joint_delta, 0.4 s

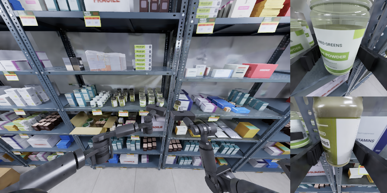R joints 125 -83 -94 -112 -17 71 10, 691 -300 47, 98 -1 -17, -1 -100 0, 55. L joints 23 107 -13 -39 15 46 -77, 755 -153 50, 87 -45 -18, -46 -89 0, 65. Torso joints 204. Base. Camera 52 0 496, 89 0 -45, 0 -100 0

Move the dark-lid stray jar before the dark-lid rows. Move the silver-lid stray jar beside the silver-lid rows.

R500499501500500500499493 L480507548537470474469494 B500500500
